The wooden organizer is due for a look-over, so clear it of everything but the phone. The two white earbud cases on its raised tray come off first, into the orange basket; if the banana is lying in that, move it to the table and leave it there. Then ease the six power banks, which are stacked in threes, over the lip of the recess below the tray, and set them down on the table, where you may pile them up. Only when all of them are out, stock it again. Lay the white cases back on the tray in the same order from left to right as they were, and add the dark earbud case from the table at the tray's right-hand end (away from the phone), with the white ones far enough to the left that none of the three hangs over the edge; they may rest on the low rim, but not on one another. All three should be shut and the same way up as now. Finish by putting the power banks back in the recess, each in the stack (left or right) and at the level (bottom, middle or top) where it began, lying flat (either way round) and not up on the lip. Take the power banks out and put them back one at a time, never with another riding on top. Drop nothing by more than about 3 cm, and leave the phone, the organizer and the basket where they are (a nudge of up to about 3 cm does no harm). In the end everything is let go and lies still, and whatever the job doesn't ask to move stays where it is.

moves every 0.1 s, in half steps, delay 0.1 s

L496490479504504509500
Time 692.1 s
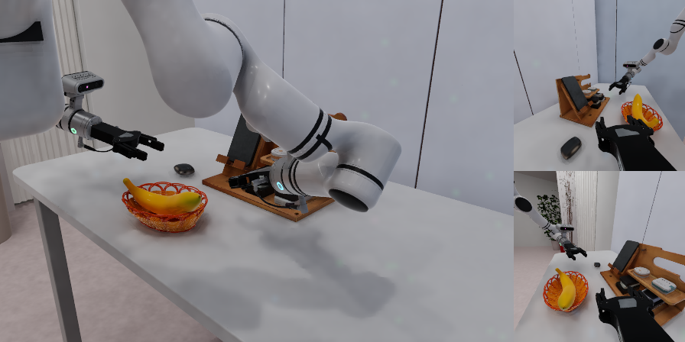C521 R496570431462536585589489544062e488508354 L445568461592526470469499405062e366512445

L490480459509508516500
L493480435514512521500
L497488436515512526500
L506492444515512526500
L510498451515514528500e486502470
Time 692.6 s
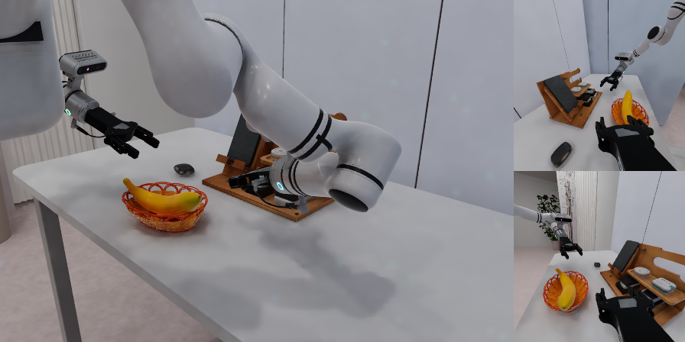C521 R496570431462536585589489544062e488508354 L444564451582546466461502408062e365516430

L515500456517514528500e482500490
L509504469518512528500
L512508472518512528500
L519506467519516527500
L523504468517516526500e516494538
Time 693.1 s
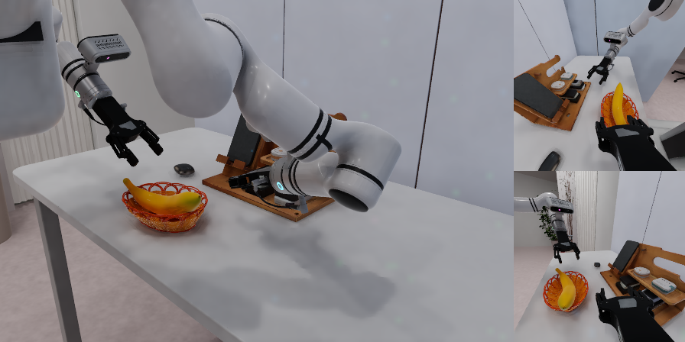C521 R496570431462536585589489544062e488508354 L447565441562570466450503414062e366517428

L522504472515514526500e516492550
L509504494515510515500
L508502493512508513500
L509506488509506514500e516490538
L514502483508508512500e515486544
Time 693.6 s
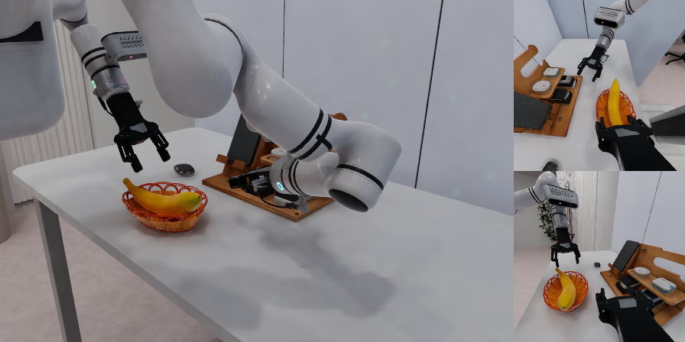C521 R496570431462536585589489544062e488508354 L452566433544584469441501419062e372515436

L507502495508508510500
L504502499507506508500
L503502495507504508500
L506502491506504509500e512484539
L509502488504506509500e514478548
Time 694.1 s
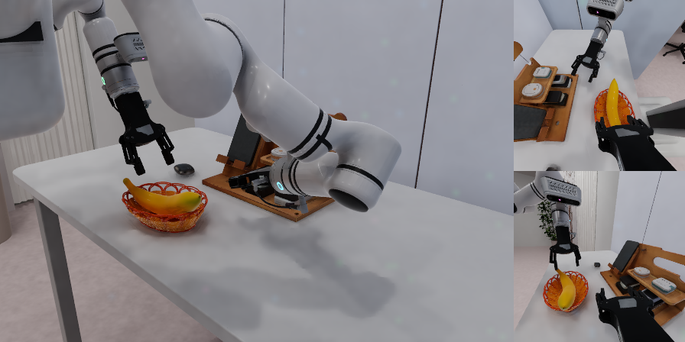C521 R496570431462536585589489544062e488508354 L453567431535589471438499422062e377513442

L506500501507504506500
hold
Le500494510
Le498496510
hold
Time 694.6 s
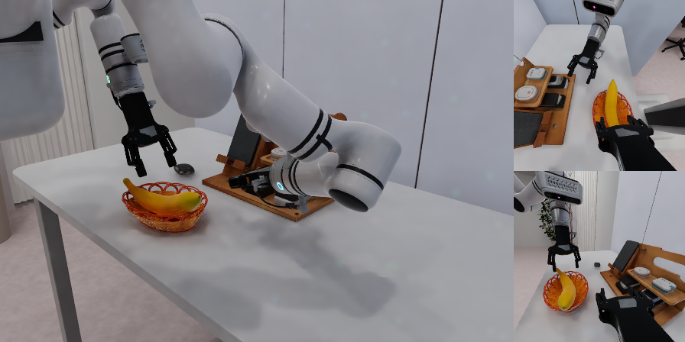C521 R496570431462536585589489544062e488508354 L454567431533591473437500423062e378511447

hold
hold
L508528491
L514550484
L510540484e496496509
L511530486e498490520
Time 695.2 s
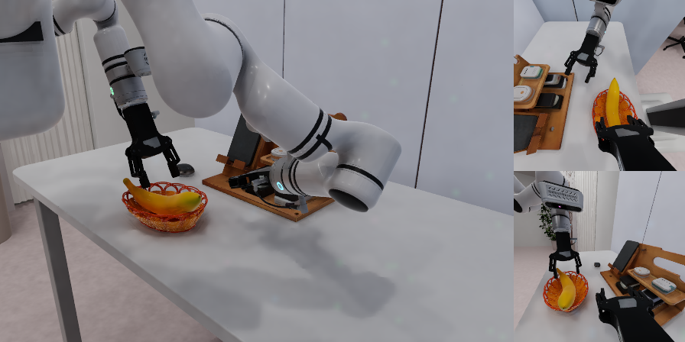C521 R496570431462536585589489544062e488508354 L456573428533591473437500423062e378511446

L511530496
L509530494
L508522491
L506518491e504488521
L506516493e502484529
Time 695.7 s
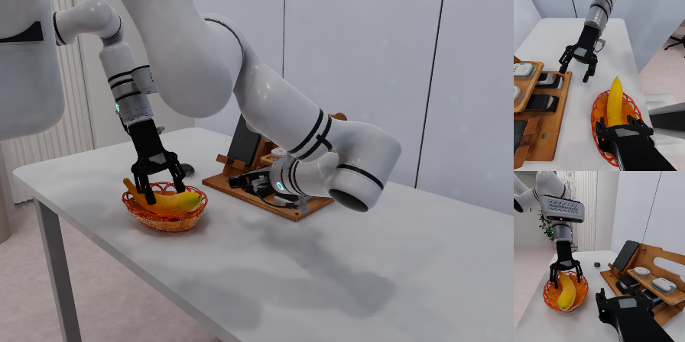C521 R496570431462536585589489544062e488508354 L458580426533591473437500423062e379510448

L505514503
L504512501
L503512495
L506512493e507490516
L503510495e506486522
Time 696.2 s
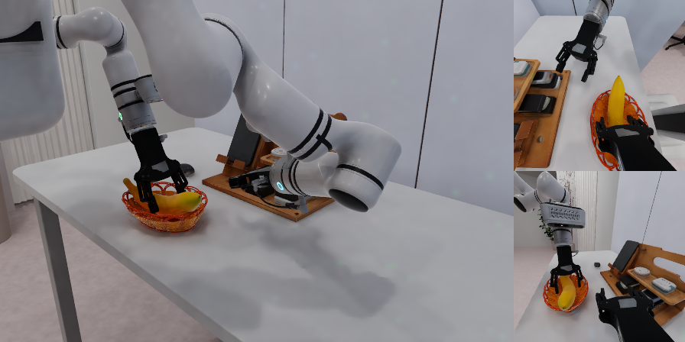C521 R496570431462536585589489544062e488508354 L459583426533591473437500423062e379509451

L501504504500502500460
L499502504500502500460
L500500500500500500470
L500500500500500500482
L500500500500500500483
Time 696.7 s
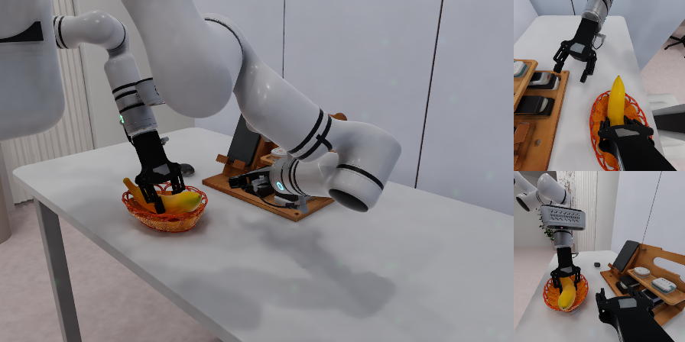C521 R496570431462536585589489544062e488508354 L460584426533591473436500423038e380507454

L500500500500500500483
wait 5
L500468500
L500436500
L481420521500504500490
L459422540500506500490
L449442555502506500490
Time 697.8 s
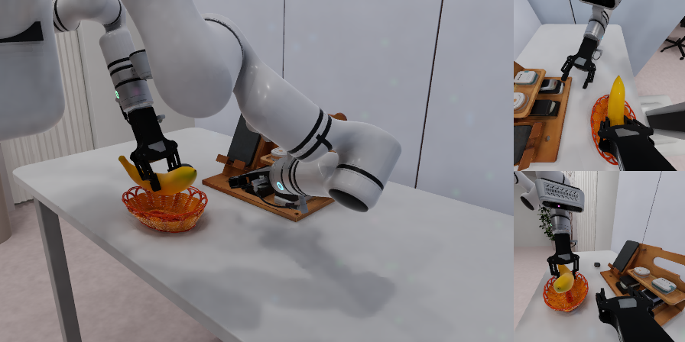C521 R496570431462536585589489544062e488508354 L456568428533590472435500424037e378503459

L448462552502506500490
L448468550502506502490
L466478534
L466480534500504500490
L457472538500506500490
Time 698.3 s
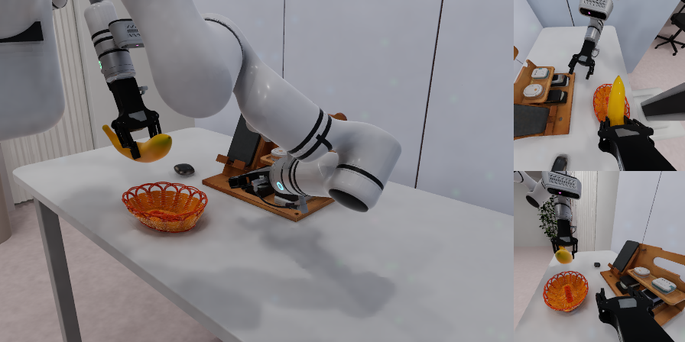C521 R496570431462536585589489544062e488508354 L447561438531590471431500428037e370498466

L448470550502504502490
L464480533
L461486537500504502490
L452484543500508500490
L446486554500504502490
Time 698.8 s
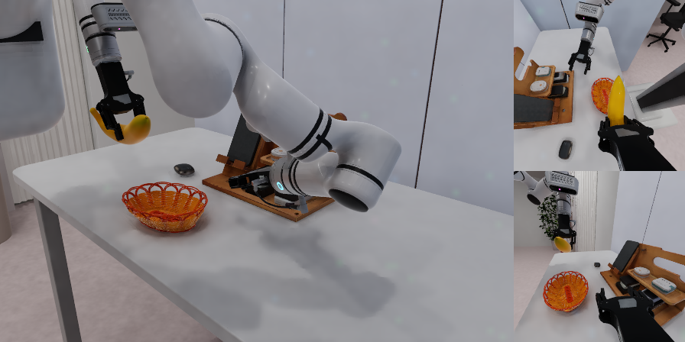C521 R496570431462536585589489544062e488508354 L437555447529590469426501432037e362493470

L460492534
L464512533500502500490
L457530538500506500490
L451540547500504502490
L472522527
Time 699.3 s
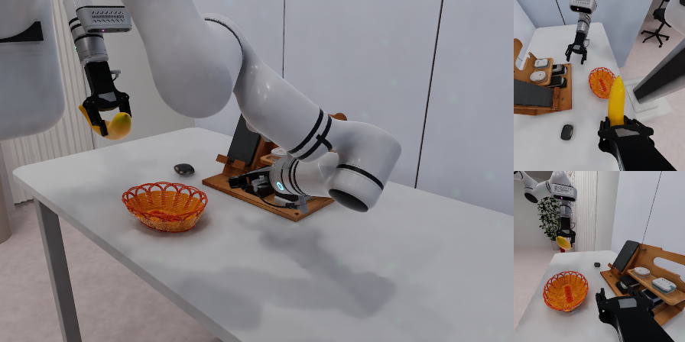C521 R496570431462536585589489544062e488508354 L426557458527591468423501436037e354490471

L480534516
L483556515500502500490
L476570515
L488546508
L491544504498500500490e506522483
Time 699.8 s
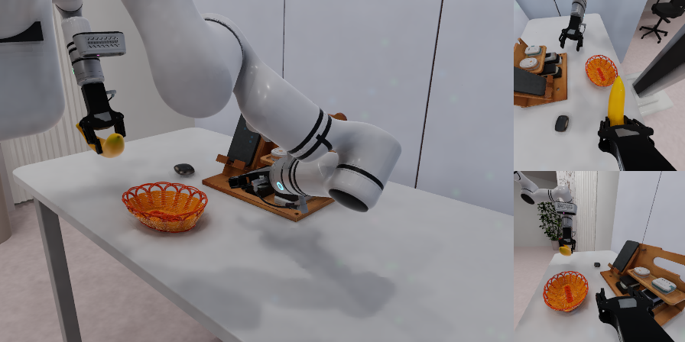C521 R496570431462536585589489544062e488508354 L420569463526591467422500437037e351492468

L495548505
L493548503
L496538499
L497530497
L498524498
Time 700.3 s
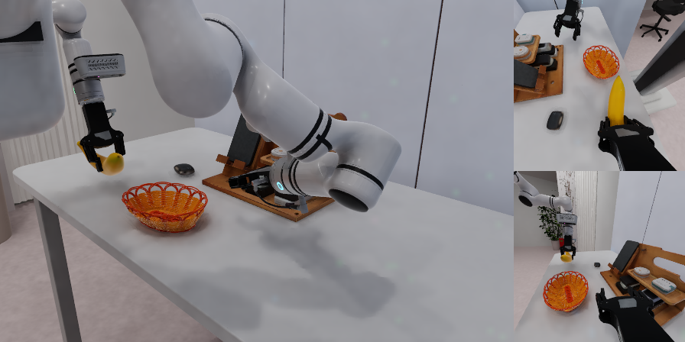C521 R496570431462536585589489544062e488508354 L419580465527591467422500438037e353496465

L500522498
L500518498
L501514496
L501512496
L501510496
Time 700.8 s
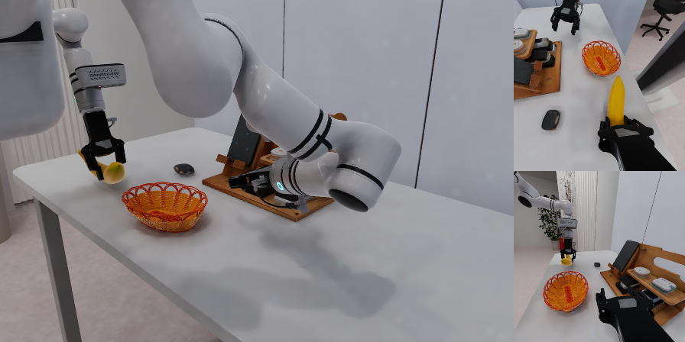C521 R496570431462536585589489544062e488508354 L419584465527591467422500437037e354498464

L500510498
L500512498
L500508498500502500525
L500502498500502500525
L500500498500502500519
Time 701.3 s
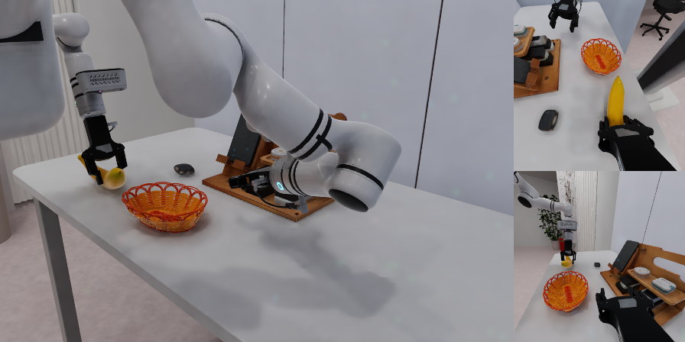C521 R496570431462536585589489544062e488508354 L419586465526591467422500438050e355498463

hold
hold
hold
hold
hold
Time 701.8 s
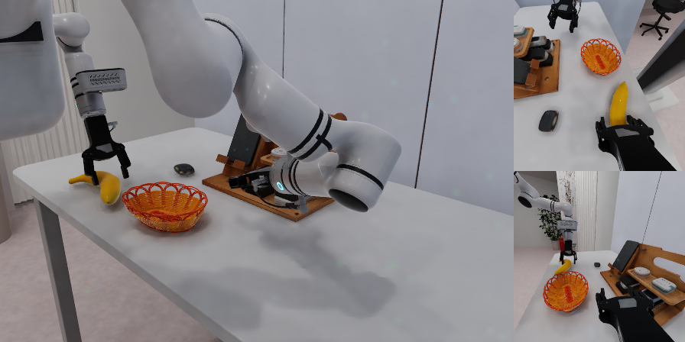C521 R496570431462536585589489544062e488508354 L419586465526591467421500438061e354498464

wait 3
L494474509
L486448519
L481426533
L474418533
L478424528
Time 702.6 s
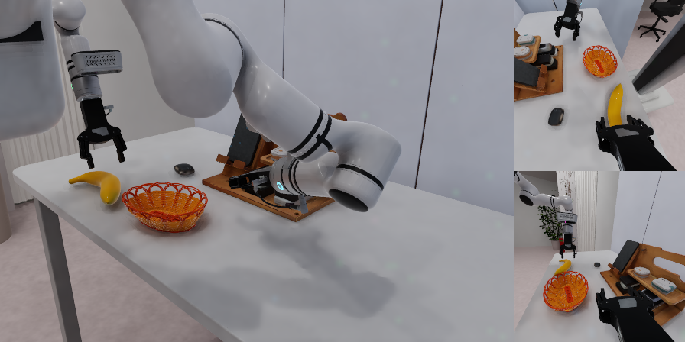C521 R496570431462536585589489544062e488508354 L416575468526590466421500439061e352494466

L482434525
L491464514
L496488507
hold
hold
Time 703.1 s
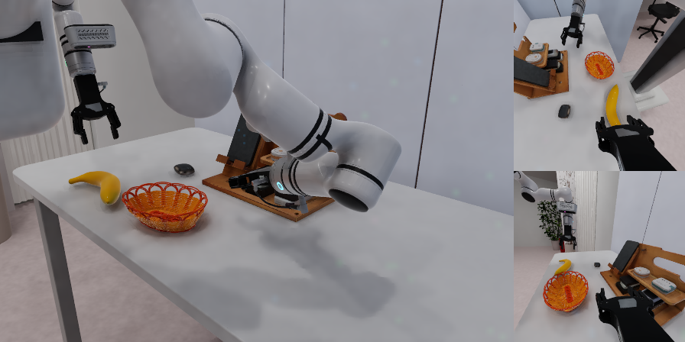C521 R496570431462536585589489544062e486509354 L413565471526591467421500439061e349489470

hold
R504494499502512500490
R509486496503522503490
R497484497507530506493
R498482498509536506500
R499480496509538508500
R517480489507546506500e396524355
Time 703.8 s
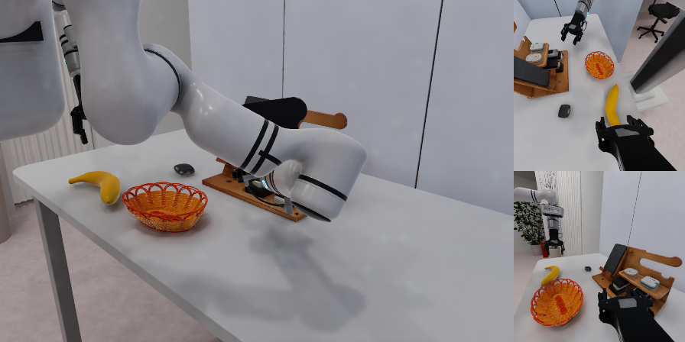C521 R499566431481532593597489523053e468516349 L413564471526591467421500438061e349488470

R521468486510554508500e395508367
R518468483514556513500e400494393
R533480472508552512500
R539490471503546507500
R532488482503542507500
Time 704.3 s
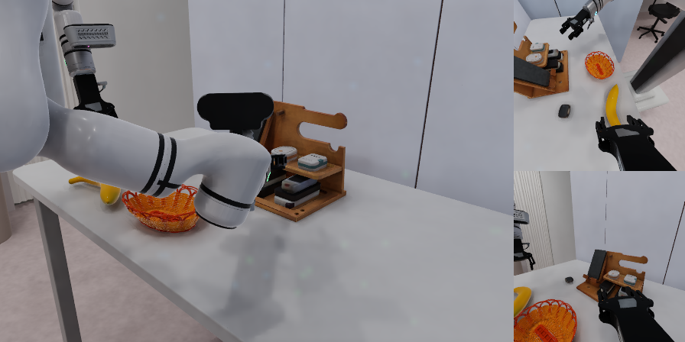C521 R502560429515526596599493486053e449516328 L413564471526591467421500438061e349488470

R532490482502544509500
R539490480501544506500
R542492476500542508500
R548496476498542510500
R550500478495542513500
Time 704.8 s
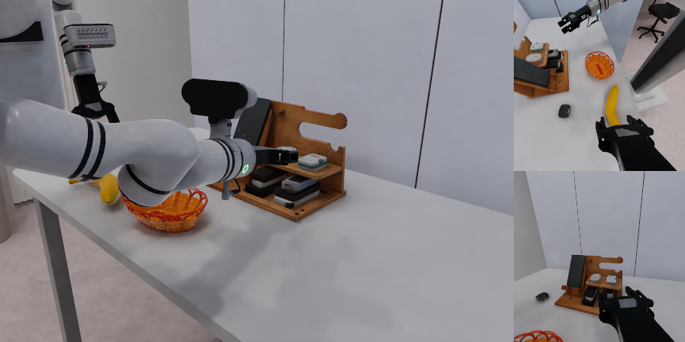C521 R511557426547526585588498452053e439513322 L413564471526591467421500438061e349488470

R558510478490538516500
R563516481488536520500
R555512500480530516500
R550502517473522511500
R523502546475514523500e632524551
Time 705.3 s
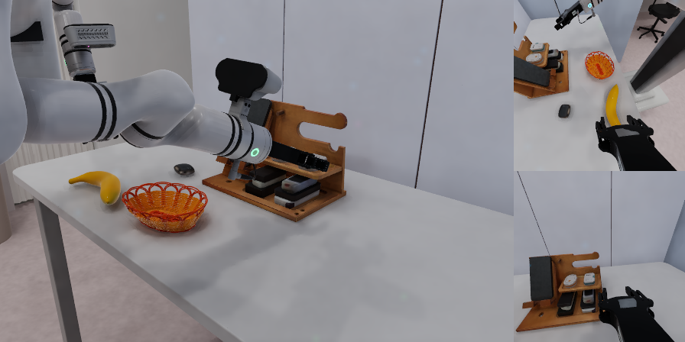C521 R525560422565544562568501427053e445515326 L413564471526591467421500438061e349488470

R504498568476508528500e635516588
R487486581479500520500
R478486573486498517500
R470490565490496516500e557486576
R477492550491496512500e561480560
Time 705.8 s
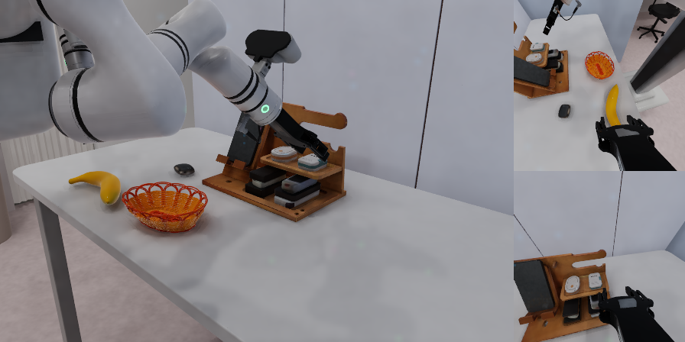C521 R524560438556569547564501423053e468517346 L413564471526591467421500438061e349488470

R494492529493496505500
R495494522495498503500
R493498521495498505500
R489496524497498505500e546478526
R490496520497498505500e551476521
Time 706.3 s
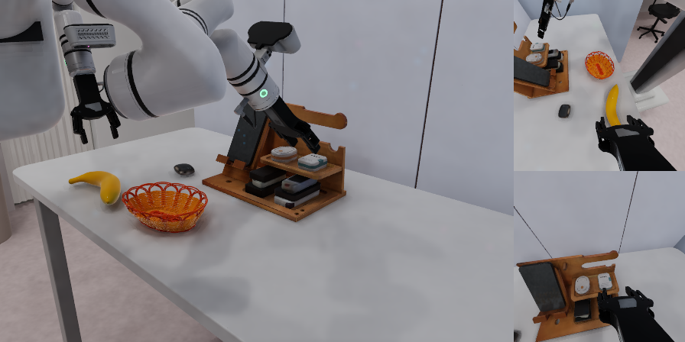C521 R522559444551573545565501424053e476514355 L413564471526591467421500438061e349488470

R504494511
R504494509498500502500
R496498511497500503500e533478517
R495498513497500503500e539474519
R504494509
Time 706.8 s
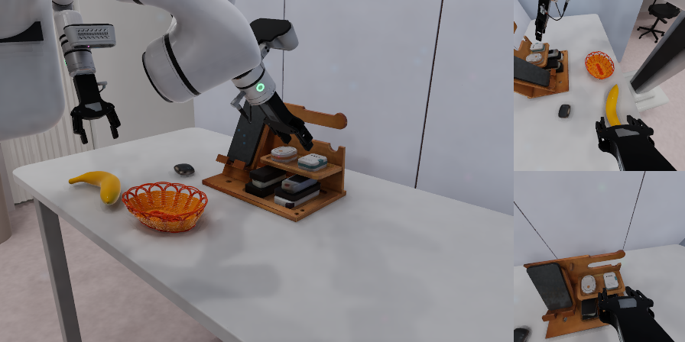C521 R520559448548576543566501425053e484509359 L413564471526591467421500438061e349488470

R505496503
hold
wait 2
R514522509498496500500
R524540520498492500500
R523534517500492500500
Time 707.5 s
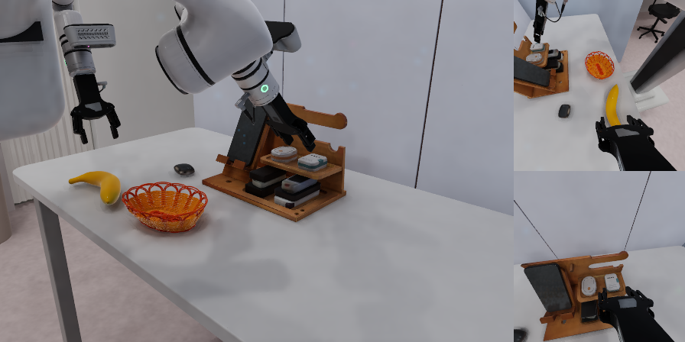C521 R522561449548577543567500426053e487507361 L413564471526591467421500438061e349488470

R519524516e524484503
R517524514e522482511
R519518514
R510510510
R504510509
